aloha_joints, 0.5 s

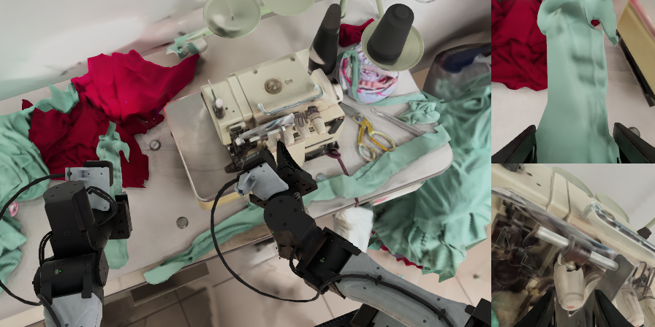R joints 32 64 30 16 42 -24, 340 -152 214, 95 -19 -23, -3 -82 57, 27. L joints -10 78 61 -32 6 6, 370 151 190, 63 -21 -75, -31 -95 0, 52. Camera 62 7 1059, 31 -12 -94, -35 -94 0
[-0.168, 1.369, 1.073, -0.555, 0.103, 0.106, 0.53, 0.553, 1.116, 0.521, 0.284, 0.731, -0.422, 0.27]

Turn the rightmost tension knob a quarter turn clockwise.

[-0.582, 1.552, 1.240, -0.584, -0.306, -0.370, 0.49, -0.027, 0.669, 0.233, 0.358, -0.051, -0.968, 0.35]
